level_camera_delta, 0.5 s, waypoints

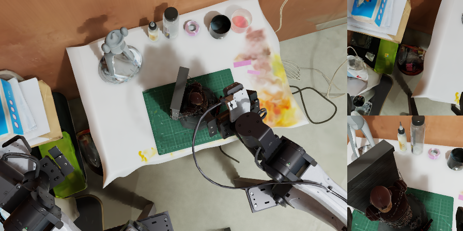R 124 900 173, -45 55 70, 86 5 51, 97. L -304 836 7, -26 88 39, 83 -1 56, 98. Camera 1157, 1 99 15, 100 -1 0

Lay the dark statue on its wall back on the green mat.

R515510494517450515501 L500500500500500500501
